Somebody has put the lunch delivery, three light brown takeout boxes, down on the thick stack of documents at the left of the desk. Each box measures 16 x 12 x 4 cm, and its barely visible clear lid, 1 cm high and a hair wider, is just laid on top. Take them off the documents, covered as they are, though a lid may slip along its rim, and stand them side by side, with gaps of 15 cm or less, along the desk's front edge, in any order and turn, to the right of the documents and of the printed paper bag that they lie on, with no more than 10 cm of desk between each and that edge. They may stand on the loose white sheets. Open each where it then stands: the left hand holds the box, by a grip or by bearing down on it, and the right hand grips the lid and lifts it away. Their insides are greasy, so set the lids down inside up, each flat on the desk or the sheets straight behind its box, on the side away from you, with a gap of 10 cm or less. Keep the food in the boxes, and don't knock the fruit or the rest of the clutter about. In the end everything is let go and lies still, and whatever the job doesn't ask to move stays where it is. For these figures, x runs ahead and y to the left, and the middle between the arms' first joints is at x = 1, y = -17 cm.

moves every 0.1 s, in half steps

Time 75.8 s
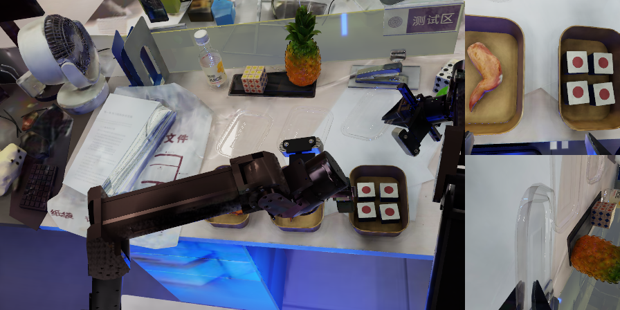C550 R546691414429558540452418532006 L502670357523584549597484482075

R502546502496502491500 L507484513507496493500
R506540499492502483514 L507484513507496493500
R510536498487500478508 L509484513507494493500
R513532495485500475514 L509482513507494493500
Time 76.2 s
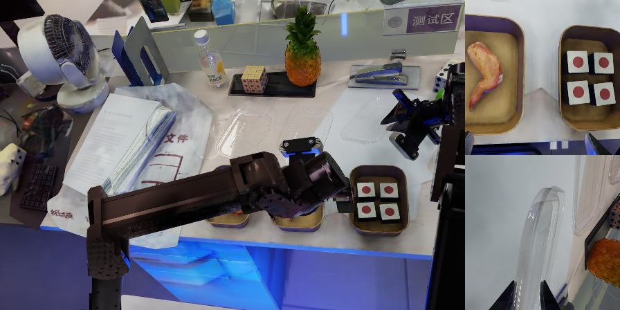C550 R547696414434565538446424535017 L502670357523584549597484482075

R514534491485500475509 L507482513507494493500
R527528482488500482509 L507486513507496494500
R536518478491500487500 L507486513507496494500
R545496472494502493516 L507486513507494493500
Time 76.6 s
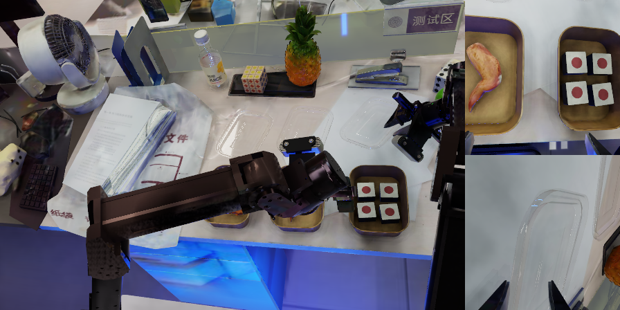C550 R550698411439572534440430539027 L502670357523584549597483482075

R553478469497502495515 L507486513507494493500
R549452470497500495534 L507486513507494493500
R545430472499498496526 L507484513507496493500
R530442478499498496524 L507484513507496494500
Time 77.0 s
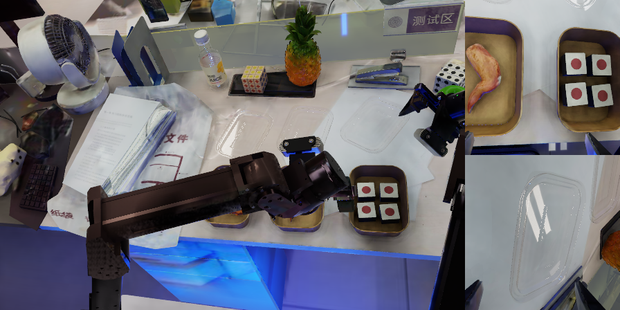C550 R560688407441573535439431540067 L502670357524583550597483482075

R518466480498498498511 L506486509505496495500
R507488486496498499506 L504488509505496495500
R503498493 L502490510505496497500
R501508496 L504490509505496497500
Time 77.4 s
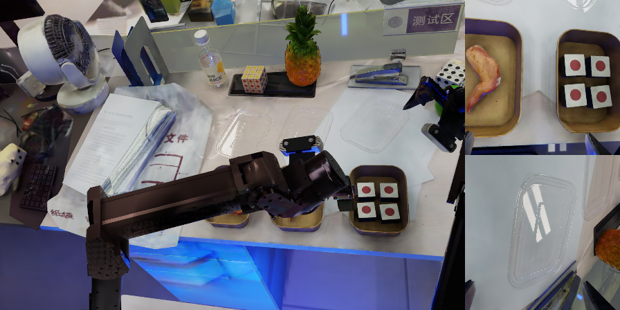C550 R562683405441573534438432539075 L502669357524583550597483482075

R502512498 L504488509503496495500
R502512498 L504490507503496495500
R502510498 L504492507
R502510498 L504492507
R502510500 L504492507
R502510498 L503492505
R502510498 L503490505
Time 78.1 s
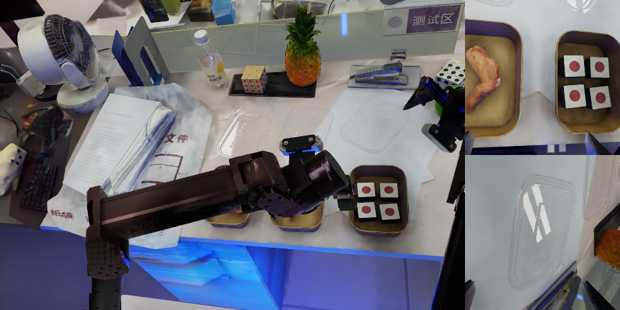C550 R562684405441573534439432540075 L502669357524583551597482483075

R502510498 L504492507
R502510498 L504492507
R502510498 L504492507
R502510498 L504490507
R502510498 L504492507
R502510500 L503492505
R502508500 L503492505
R502508500 L503492505
R502508500 L504492507
R502508500 L502492508
R502508500 L501494506
R502508500 L503494505
R502508500 L503494505
R502506500 L503492505
R502504500 L503492505
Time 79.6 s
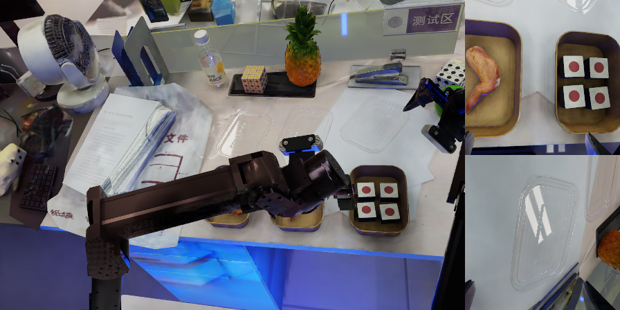C550 R562685405440573533439432540075 L503669357524583551597482483075

done
